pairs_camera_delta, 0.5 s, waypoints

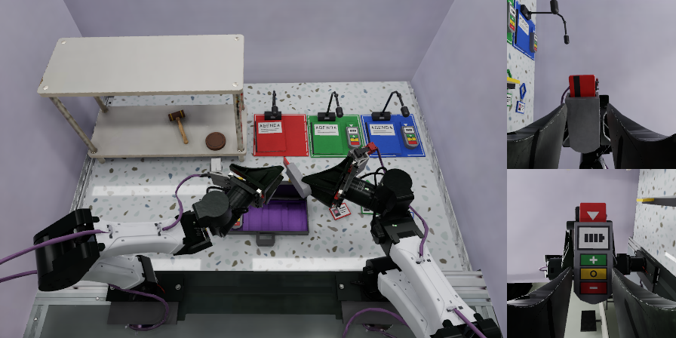R 126 34 798, -87 -40 28, 5 50 86, 40. L 56 12 808, 59 -72 38, -4 -49 -87, 45. Camera 964, -2 -49 -87

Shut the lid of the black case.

R: position x=-1 y=+4 z=-1 rotation rx=-0.1 ry=-0.5 rz=-1.0 grip=-40 | L: position x=-21 y=-6 z=+7 rotation rx=-0.4 ry=-2.0 rz=-3.1 grip=+1
